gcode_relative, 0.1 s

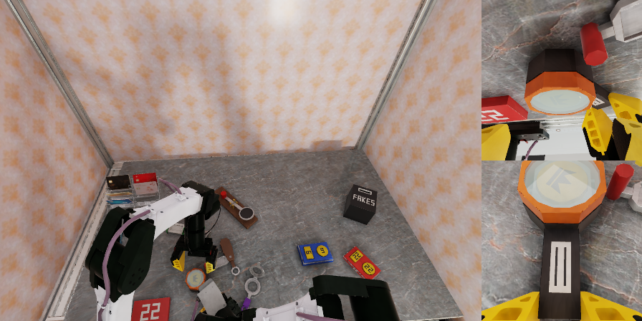R 133 89 15, 56 42 -72, 60 -80 0, 26. L 220 135 72, -51 8 -86, -14 -99 0, 71. Camera -49 8 800, 69 -3 -72, -6 -100 -1

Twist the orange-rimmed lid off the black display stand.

T1 G91 G1 X0.0 Y0.0 Z0.0 A0.0 B0.0 C0.0 S15.4
T2 G91 G1 X-1.7 Y-0.2 Z-4.7 A-0.3 B-0.2 C-0.5 S71.2
